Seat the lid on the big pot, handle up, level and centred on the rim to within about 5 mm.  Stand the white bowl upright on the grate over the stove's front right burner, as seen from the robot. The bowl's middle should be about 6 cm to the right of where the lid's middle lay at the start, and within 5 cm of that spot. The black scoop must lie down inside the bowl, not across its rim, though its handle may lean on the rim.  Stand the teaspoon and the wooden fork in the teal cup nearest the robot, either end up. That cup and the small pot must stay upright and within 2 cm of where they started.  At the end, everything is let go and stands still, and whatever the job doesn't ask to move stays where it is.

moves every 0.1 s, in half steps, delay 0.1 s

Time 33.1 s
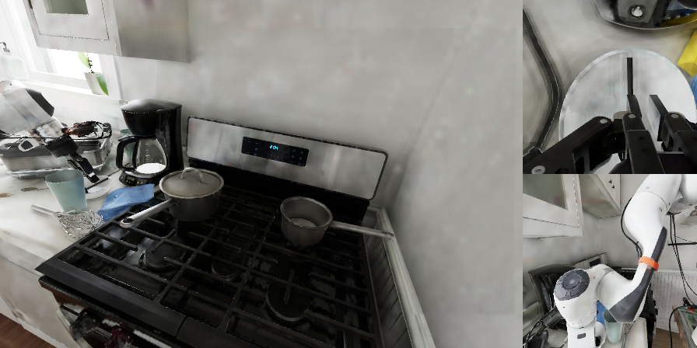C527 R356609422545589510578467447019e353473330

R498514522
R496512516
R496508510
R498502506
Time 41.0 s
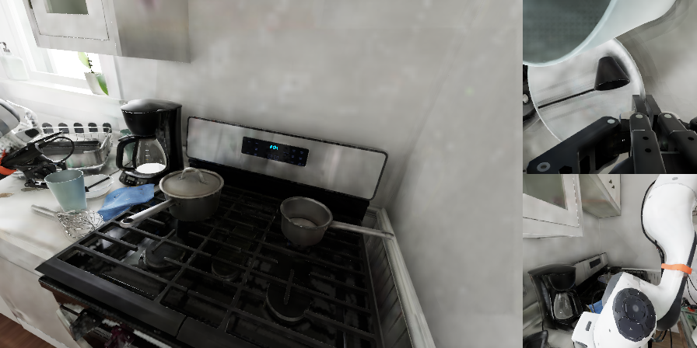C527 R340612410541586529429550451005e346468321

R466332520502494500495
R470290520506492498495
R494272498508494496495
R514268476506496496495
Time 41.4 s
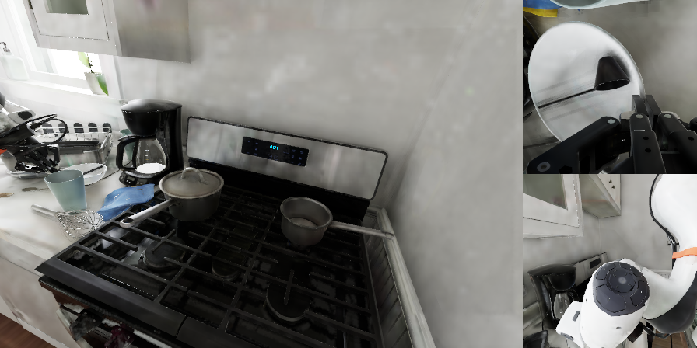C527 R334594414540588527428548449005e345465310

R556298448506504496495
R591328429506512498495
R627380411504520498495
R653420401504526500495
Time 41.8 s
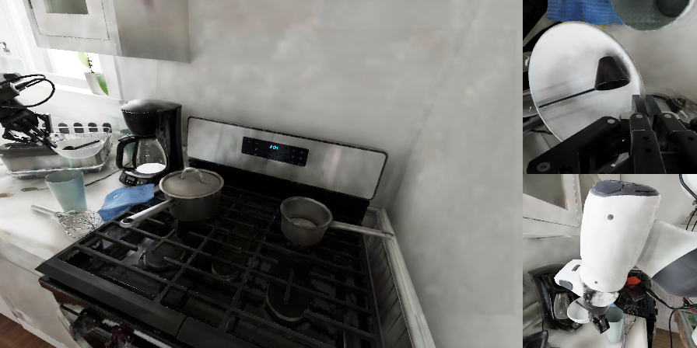C527 R341572410543587525427550453005e345461293

R665448399504530502495
R667464399504532502495
R665470403506534504495
R661472405506534502495
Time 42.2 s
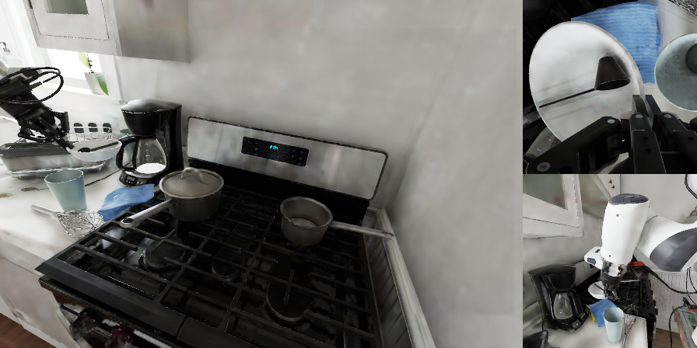C527 R369568396548587515419550468005e346461279

R659472409508532502495
R661474411508530500495
R663476415508530498495
R661478417508528498495
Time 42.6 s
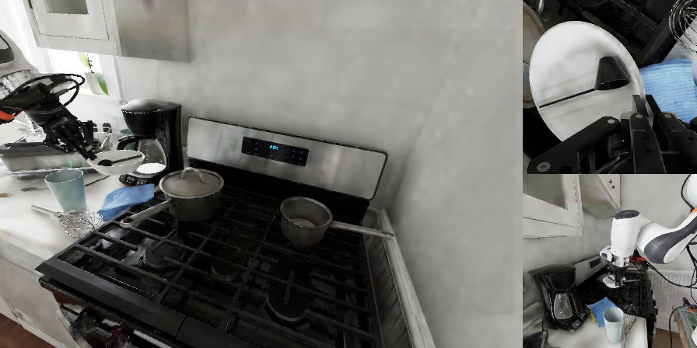C527 R394569383549587505414549485005e346461273

R661484423508528498495
R659488429508526498495
R658492433510526498495
R660498437508526500495
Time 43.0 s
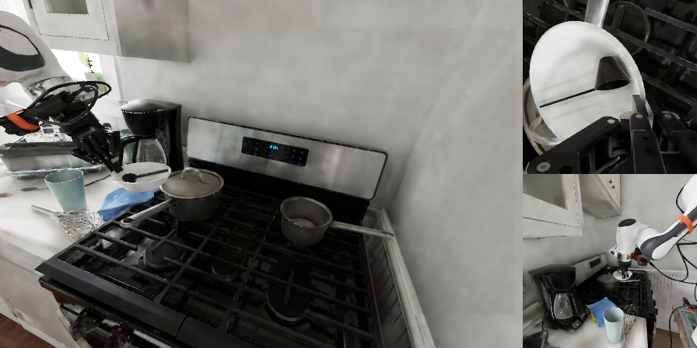C527 R415570371550587496413550499005e347461273

R662502443508524500495
R668502449508524498495
R672506453506524496495
R676508455506524496495
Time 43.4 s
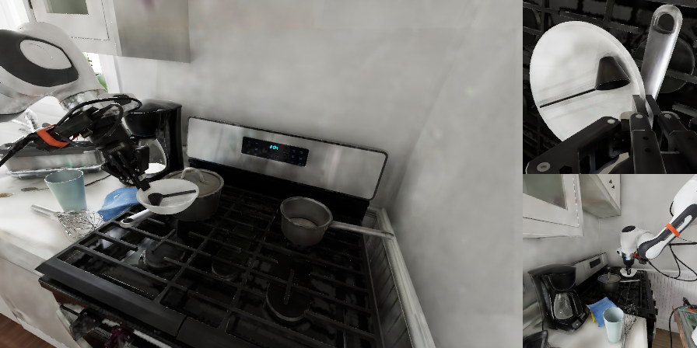C527 R441574358548587488414549516005e352461280

R678512457506524496495
R680514459506524496495
R682516459504524496495
R684518459504522496495
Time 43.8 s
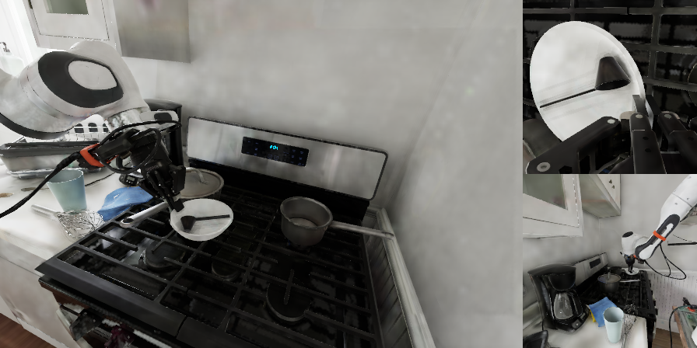C527 R465579347545587481418549529005e362462291

R686522463504522496495
R686524465506522496495
R686528465506520496495
R688528467506520496495
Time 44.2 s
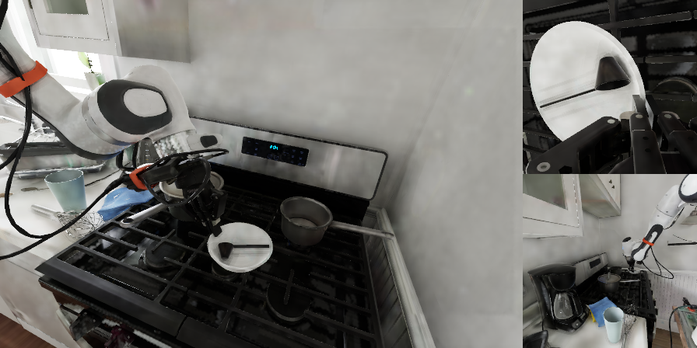C527 R488587338542587474423550540005e377467303

R676526471506516496495
R666520477506514494495
R634506489506508494495
R608492499506506494495
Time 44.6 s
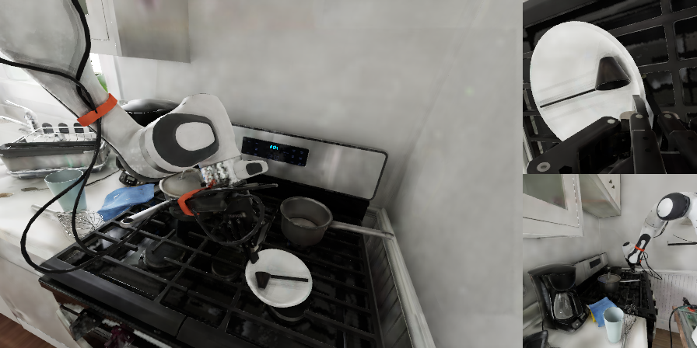C527 R509596330539587469427550548005e390476313

R574476509508500494495
R550464516508498494495
R534456516508496494495
R526452516510496494495
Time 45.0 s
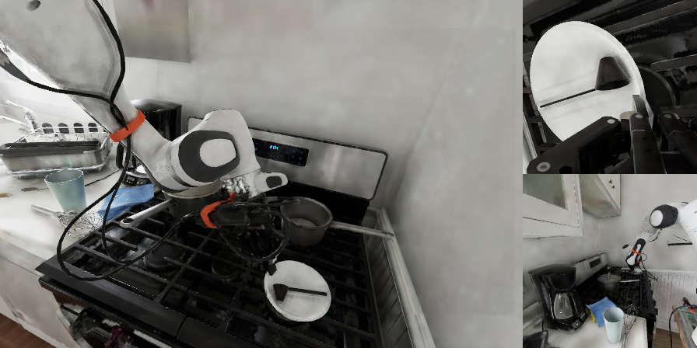C527 R515599330539586467429550549005e396482316

R522450514510496494495
R520452514510496496495
R516456510508496496495
R506466504506498498495
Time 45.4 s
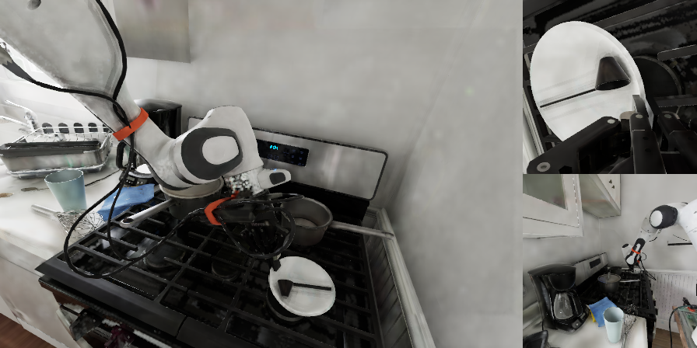C527 R518596331540586470429550549005e396482315

R498480502
R494492502
R490504500
R490508498
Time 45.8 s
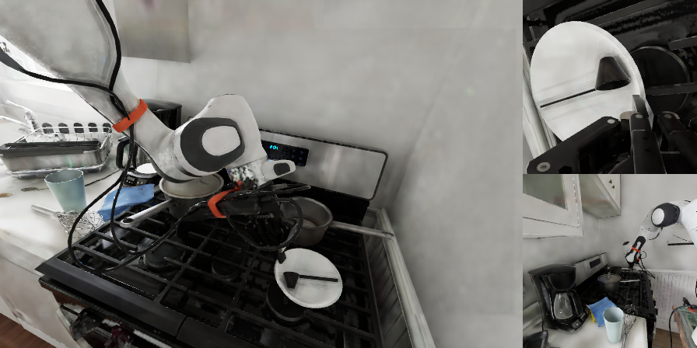C527 R519592332542586472429550550005e395480314

R490508498
R494504498
hold
hold
